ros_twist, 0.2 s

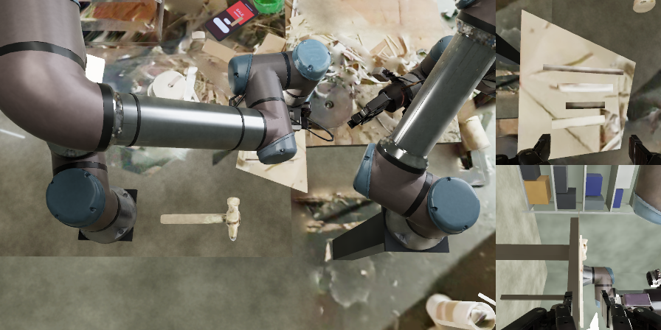R 282 -262 308, -55 84 1, 0 -2 100, 36. L 247 -28 376, 0 19 -98, -2 98 19, 88. Camera -180 26 1357, 30 1 -95, 2 -100 0

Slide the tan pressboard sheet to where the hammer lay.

right_twist: {linear: {x: 0.000, y: 0.000, z: 0.000}, angular: {x: 0.00, y: 0.00, z: 0.00}}
right_gripper: {position: 0.035}
left_twist: {linear: {x: -0.049, y: -0.053, z: -0.015}, angular: {x: 0.00, y: 0.00, z: 0.00}}
left_gripper: {position: 0.088}
